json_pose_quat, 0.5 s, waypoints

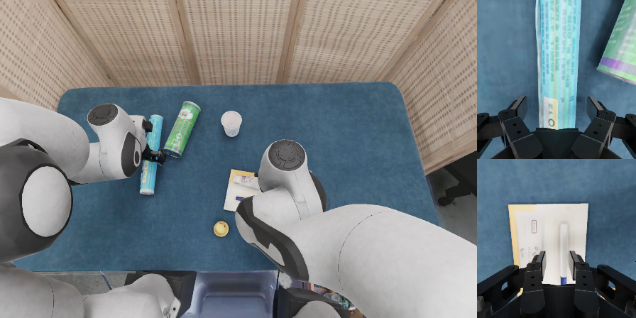R 350 -60 102, 0 0 -100, -100 3 0, 30. L 417 362 34, -1 0 -100, 14 -99 0, 74. Camera 158 1 878, 35 6 -93, 15 -99 -1
{"right": {"position": [0.350, -0.060, 0.102], "rotation": [0.001, -0.696, 0.718, -0.002], "gripper": 0.030}, "left": {"position": [0.417, 0.362, 0.034], "rotation": [0.001, -0.998, -0.071, 0.003], "gripper": 0.074}}

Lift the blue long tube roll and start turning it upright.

{"right": {"position": [0.357, -0.059, 0.127], "rotation": [0.001, -0.697, 0.717, -0.001]}, "left": {"position": [0.418, 0.362, 0.025], "rotation": [0.001, -0.998, -0.070, 0.002]}}
